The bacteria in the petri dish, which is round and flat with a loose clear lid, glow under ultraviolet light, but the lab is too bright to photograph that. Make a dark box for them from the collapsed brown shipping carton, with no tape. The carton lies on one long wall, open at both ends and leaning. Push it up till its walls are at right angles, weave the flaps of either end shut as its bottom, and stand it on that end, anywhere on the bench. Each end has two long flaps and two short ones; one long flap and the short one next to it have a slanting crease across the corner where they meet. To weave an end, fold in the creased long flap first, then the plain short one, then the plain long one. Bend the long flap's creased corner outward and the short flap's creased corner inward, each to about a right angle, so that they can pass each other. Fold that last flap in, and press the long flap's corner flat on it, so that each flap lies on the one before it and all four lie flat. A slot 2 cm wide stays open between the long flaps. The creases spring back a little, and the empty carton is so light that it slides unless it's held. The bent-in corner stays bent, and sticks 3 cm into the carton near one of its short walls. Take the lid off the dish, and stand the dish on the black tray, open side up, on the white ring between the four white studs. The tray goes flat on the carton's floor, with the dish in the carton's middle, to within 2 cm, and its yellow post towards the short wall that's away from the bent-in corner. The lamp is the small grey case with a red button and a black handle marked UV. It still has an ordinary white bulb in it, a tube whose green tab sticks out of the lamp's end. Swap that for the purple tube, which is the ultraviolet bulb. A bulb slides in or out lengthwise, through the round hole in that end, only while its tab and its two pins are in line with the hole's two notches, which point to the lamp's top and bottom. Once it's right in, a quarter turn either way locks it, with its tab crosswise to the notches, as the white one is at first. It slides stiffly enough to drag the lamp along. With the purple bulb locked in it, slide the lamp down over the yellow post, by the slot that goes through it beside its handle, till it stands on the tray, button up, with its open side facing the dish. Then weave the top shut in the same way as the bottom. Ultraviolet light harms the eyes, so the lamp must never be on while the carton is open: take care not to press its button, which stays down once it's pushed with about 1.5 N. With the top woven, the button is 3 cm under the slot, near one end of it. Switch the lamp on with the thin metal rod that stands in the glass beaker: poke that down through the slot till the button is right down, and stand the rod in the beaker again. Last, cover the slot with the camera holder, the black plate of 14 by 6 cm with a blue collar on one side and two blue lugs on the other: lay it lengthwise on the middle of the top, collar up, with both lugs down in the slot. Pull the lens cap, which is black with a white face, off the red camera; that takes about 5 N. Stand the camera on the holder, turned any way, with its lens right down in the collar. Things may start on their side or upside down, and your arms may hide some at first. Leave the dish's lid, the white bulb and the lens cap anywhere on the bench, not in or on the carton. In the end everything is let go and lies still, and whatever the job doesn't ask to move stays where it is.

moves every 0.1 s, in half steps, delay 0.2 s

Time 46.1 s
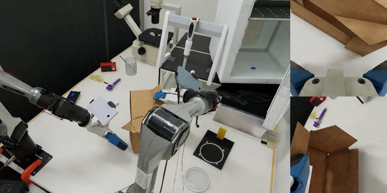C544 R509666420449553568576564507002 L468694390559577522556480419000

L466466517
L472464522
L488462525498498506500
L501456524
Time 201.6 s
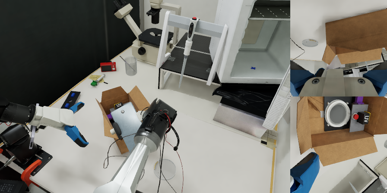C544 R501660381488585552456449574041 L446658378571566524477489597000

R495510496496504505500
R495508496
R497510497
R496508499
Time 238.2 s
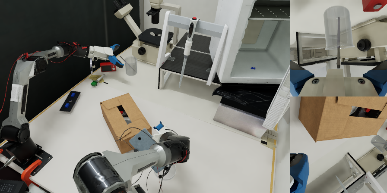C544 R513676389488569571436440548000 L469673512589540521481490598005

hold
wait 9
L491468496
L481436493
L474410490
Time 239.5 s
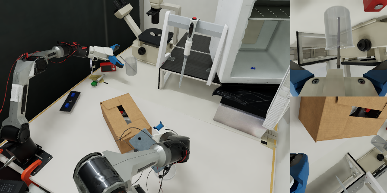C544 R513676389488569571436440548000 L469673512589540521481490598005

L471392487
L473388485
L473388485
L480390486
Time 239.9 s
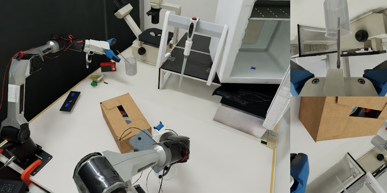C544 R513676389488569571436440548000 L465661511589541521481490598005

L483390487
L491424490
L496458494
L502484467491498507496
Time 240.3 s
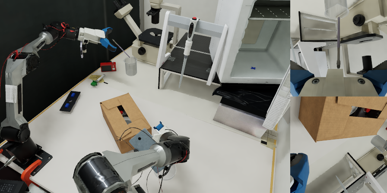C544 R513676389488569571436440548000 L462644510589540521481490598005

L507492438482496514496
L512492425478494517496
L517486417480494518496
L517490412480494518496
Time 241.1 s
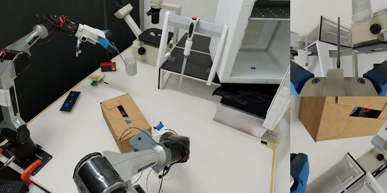C544 R513676389488569571436440548000 L464640490580557517477504597005

L511496416487490517496
L511490444492492510496
L509488443494492510496
L509492437494492510496
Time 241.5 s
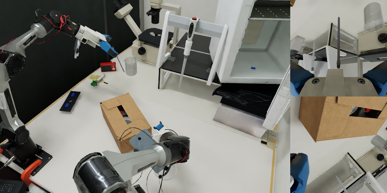C544 R513676389488569571436440548000 L465640478574565515473509596005

L511492421492490514496
L509490443496492509496
L509490443497492507496
L507492436498492510496
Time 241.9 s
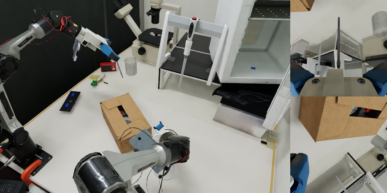C544 R513676389488569571436440548000 L467639467569571515469510595005

L511490423498490512496
L508488447500492506496
L506488445500492504496
L507490438502492507496
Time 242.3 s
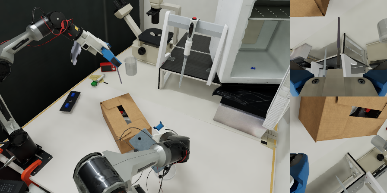C544 R513676389488569571436440548000 L468639455564575516465510593005

L512488423502492507496
L509486448503494503496
L508488447503494503496
L509490439506494502496
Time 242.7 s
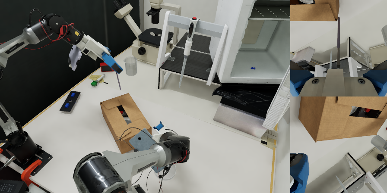C544 R513676389488569571436440548000 L469638444560578517463508592005

L510488424506492502496
L508488447504494500496
L508488456504494500496
L510492459506496500496
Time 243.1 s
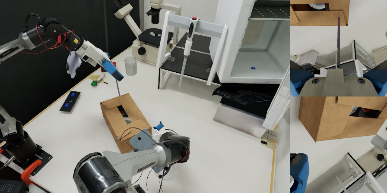C544 R513676389488569571436440548000 L470638432557580520461505592005

L508494456506496500496
L506494462504496500496
L506492474
L505500487502496501496
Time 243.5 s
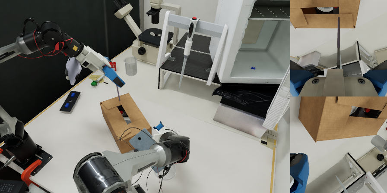C544 R513676389488569571436440548000 L471638424555580522460503591005

L503506497501498503496
L503510503500498504496
L503514503
L505518504500498504496
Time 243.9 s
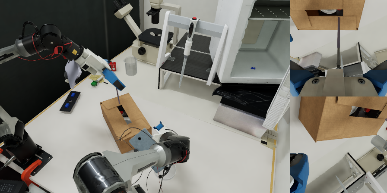C544 R513676389488569571436440548000 L471639421554581523458503591005

L507520505500498504496
L509516505
L509510505
L509504505
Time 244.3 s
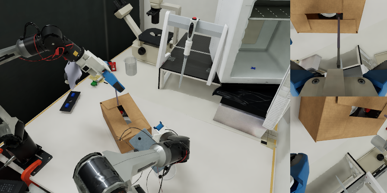C544 R513676389488569571436440548000 L471641421552582522458502591005

L510500506
L510500506
L510500506
L511500504
L510496502
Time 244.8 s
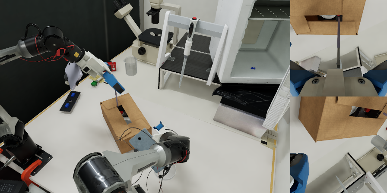C544 R513676389488569571436440548000 L470642421551583522458502591005

L508494501
L506494500
L504494501
L502496501
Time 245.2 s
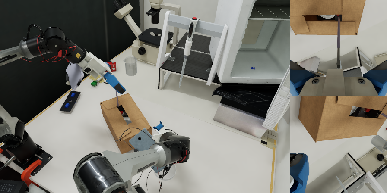C544 R513676389488569571436440548000 L471643421551583523457501590005

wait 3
L503498503
L505498504
L505500504
hold
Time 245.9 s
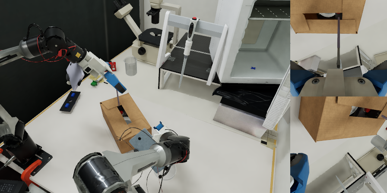C544 R513676389488569571436440548000 L472642422552583523457501590005

L499524502
L499544502
L497540501
L495536502
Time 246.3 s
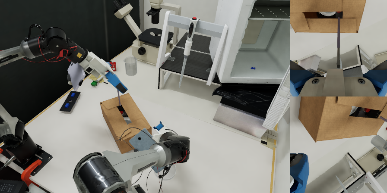C544 R513676389488569571436440548000 L473644422552583523458501591005

L493530506
L493530506
L493520506
L492516505
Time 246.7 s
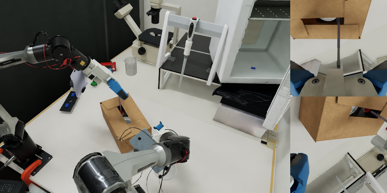C544 R513676389488569571436440548000 L473651421551583522458501591005

L492514505
L490518505
L490522505
L490524505
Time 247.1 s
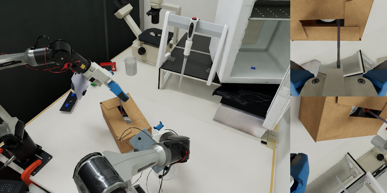C544 R513676389488569571436440548000 L474654421552582523458501591005

L490524505
L488522504
L486522503498498506496
L486520503500498506496
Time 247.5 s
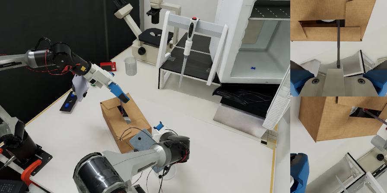C544 R513676389488569571436440548000 L474655421553581523459502591005

L484520502500498506496
L483520504497498507496
L483522504499498508496
L486520503500498506496
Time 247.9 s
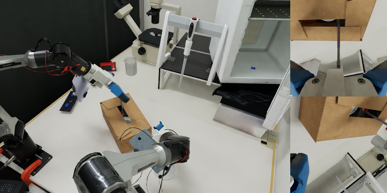C544 R513676389488569571436440548000 L474655421554581523458502591005

L487518501498498506496
L487518501500500506496
L489518500500500506496
L489516500498500506496
L491514501498500506496
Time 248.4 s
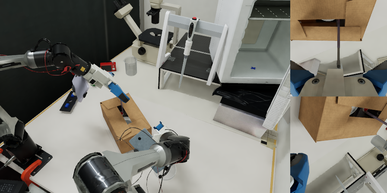C544 R513676389488569571436440548000 L474655422554581523458502591005

L491514501
L494512500
L494512498
L494512498
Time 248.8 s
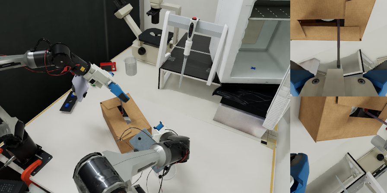C544 R513676389488569571436440548000 L474655422554581524458502591005

L494512498
L494512498
L494510498
L494510498
L494510498
L494510498
L494510498
L494510498
L494510498
L502478501501500498496
L508446501502498494496
L506422500502498494496
L507398498501500492496
L515376499505500482496
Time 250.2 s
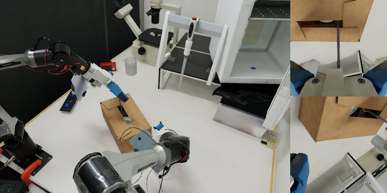C544 R513676389488569571436440548000 L472655422551583523457501590005

L522362498505502476496
L525386497505502476496
L528412494504504478496
L527424523505502476496
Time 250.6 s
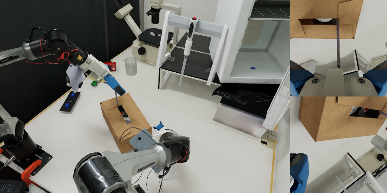C544 R513676389488569571436440548000 L470646423548584524456500590005

L529422552506500472496
L530416574505498470496
L533416558507498471496
L537412559508500467496
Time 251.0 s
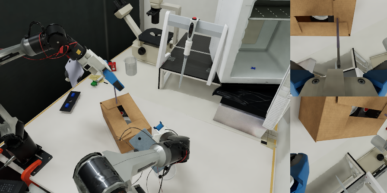C544 R513676389488569571436440548000 L468644428548584524456500590005

L539408566511500466496
L538404579514500465496
L538406564513500466496
L537404566515500467496
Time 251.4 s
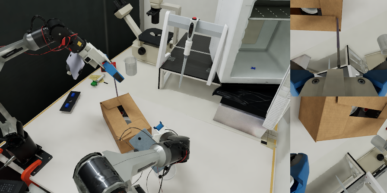C544 R513676389488569571436440548000 L468642439550583524454502589005

L537402572517500468496
L533398586519500467496
L532402568519500469496
L531402570519500467496
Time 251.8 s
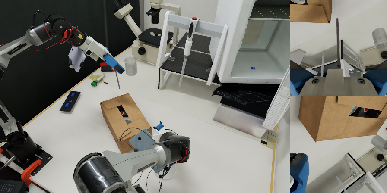C544 R513676389488569571436440548000 L468640450554580526454502589005

L531398576521500467496
L530394589524500466496
L528398571522500470496
L528396573524500471496
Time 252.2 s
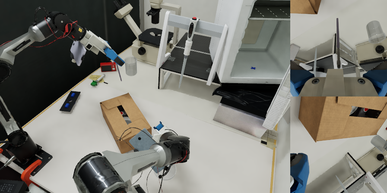C544 R513676389488569571436440548000 L468638461558577528454502589005

L527394579527500470496
L525392591529500468496
L523396573527498470496
L521394574529498470496
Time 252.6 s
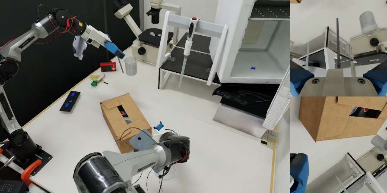C544 R513676389488569571436440548000 L468636473561573531455499590005

L520392581530500471496
L520388593533500470496
L519394574530498473496
L517402573529498475496
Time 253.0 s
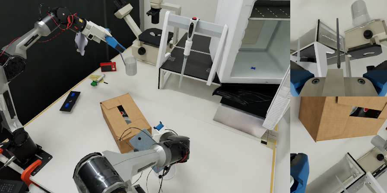C544 R513676389488569571436440548000 L469634484565568534457496590005

L517406573529498475496
L514406576529498475496
L512408569528498477496
L513406554526496478496
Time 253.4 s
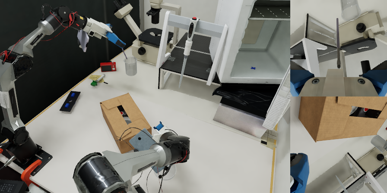C544 R513676389488569571436440548000 L469634495568563537458492590005

L515412538523496479496
L515418527521496478496
L515422521521496478496
L514426520521494480496
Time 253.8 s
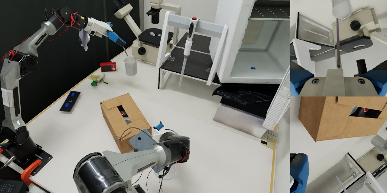C544 R513676389488569571436440548000 L469635502569561539459489590005

L510422519521494480496
L508412518521494480496
L508406518521494480496
L508402518521494480496
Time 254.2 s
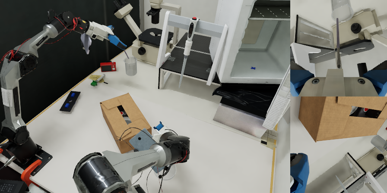C544 R513676389488569571436440548000 L469641503570561538460489591005

L509400516521492480496
L509398514521492480496
L509396514519492479496
L510394513519494479496
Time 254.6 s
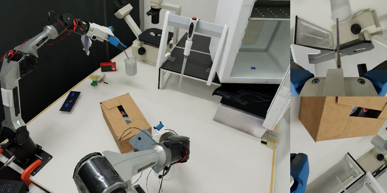C544 R513676389488569571436440548000 L469642504570560539460489591005

L510392513519494479496
L508394512521494480496
L506406511517494483496
L508434507513496488496
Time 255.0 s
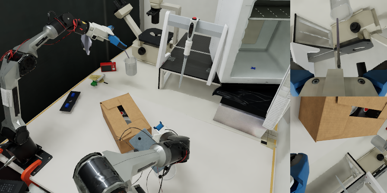C544 R513676389488569571436440548000 L470639504571558540458488590005

L507468503507500494496
L504494500
L503504499
L500508500
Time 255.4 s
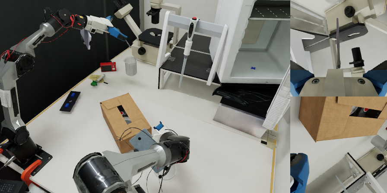C544 R513676389488569571436440548000 L470628506574550546456484588005

L500508500
L500508500
L500508500
L500506500
L500506500
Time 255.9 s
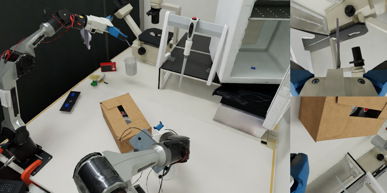C544 R513676389488569571436440548000 L471628506574550546456484588005

L500506500
L500506500
L500506500
L504530506493500506496
L508556512490500509496
L510576513487500512496
L510586513486498514496
L510586513489498511496
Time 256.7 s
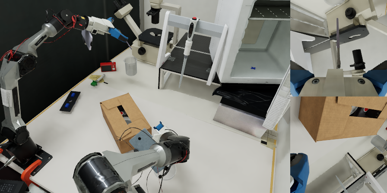C544 R513676389488569571436440548000 L472633507573552544456485589005

L511582511495500507496
L510582513
L511582515
L509576516
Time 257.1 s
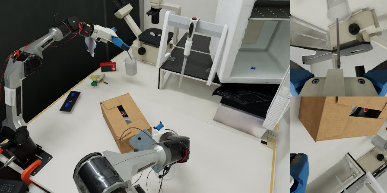C544 R513676389488569571436440548000 L473647508570559541457488590005

L506566517
L502552516
L500540517
L499534515
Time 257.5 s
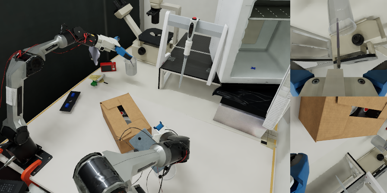C544 R513676389488569571436440548000 L475660509570559540458488590005

L499530515
L498526512
L496518509
L495516509
